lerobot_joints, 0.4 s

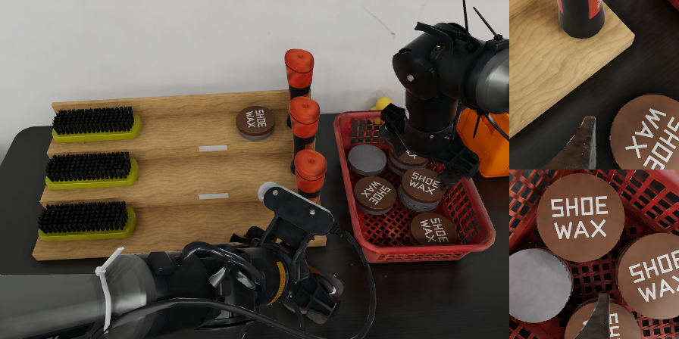R joints 23 115 -93 -20 68 84, 414 -205 91, 18 -23 -95, -81 -58 -1, 75. L joints -54 96 -51 43 16 -56, 266 -10 68, 46 -38 -80, -64 -77 -1, 82. Camera 0 34 569, 66 2 -75, -3 -100 -4
{"right_j1.pos": 23.1, "right_j2.pos": 114.8, "right_j3.pos": -92.5, "right_j4.pos": -19.7, "right_j5.pos": 68.1, "right_j6.pos": 83.9, "right_grip.pos": 76, "left_j1.pos": -54.4, "left_j2.pos": 95.7, "left_j3.pos": -50.6, "left_j4.pos": 42.8, "left_j5.pos": 15.6, "left_j6.pos": -56.3, "left_grip.pos": 82}

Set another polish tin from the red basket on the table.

{"right_j1.pos": 22.8, "right_j2.pos": 116.4, "right_j3.pos": -92.0, "right_j4.pos": -21.8, "right_j5.pos": 67.3, "right_j6.pos": 85.0, "right_grip.pos": 75, "left_j1.pos": -54.4, "left_j2.pos": 95.7, "left_j3.pos": -50.4, "left_j4.pos": 42.8, "left_j5.pos": 15.6, "left_j6.pos": -56.4, "left_grip.pos": 83}
